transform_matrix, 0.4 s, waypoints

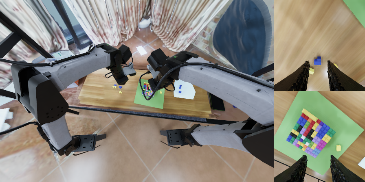R 278 -150 100, 16 4 -99, 34 -94 1, 39. L 345 49 59, 3 -6 -100, -88 -47 0, 31. Camera 60 -23 555, 40 -4 -92, -5 -100 2
right matrix: 0.928 0.339 0.155 0.278 0.336 -0.941 0.043 -0.150 0.161 0.012 -0.987 0.100; gripper: 0.039
left matrix: 0.472 -0.881 0.033 0.345 -0.879 -0.473 -0.063 0.049 0.071 0.001 -0.997 0.059; gripper: 0.031

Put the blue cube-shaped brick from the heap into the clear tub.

right matrix: 0.930 0.338 0.148 0.278 0.334 -0.941 0.053 -0.150 0.157 0.000 -0.988 0.100; gripper: 0.040
left matrix: 0.474 -0.881 0.000 0.340 -0.881 -0.474 0.002 0.056 -0.001 -0.001 -1.000 0.047; gripper: 0.032
